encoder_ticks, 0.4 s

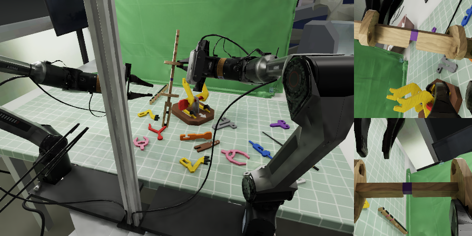R joints 21 71 -43 -80 -47 -1, 255 -24 299, 36 92 -15, 41 -2 91, 8. L joints -23 56 -21 71 -39 3, 205 69 223, 46 -86 -22, -52 -6 -85, 24. Camera -390 -207 531, 81 25 -54, 29 -96 0
2291,2861,1553,1134,1508,2031,8,1784,2683,1804,2852,1604,2082,24

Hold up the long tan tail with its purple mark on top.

2300,2845,1566,1133,1494,2022,0,1785,2648,1828,2876,1554,2125,23
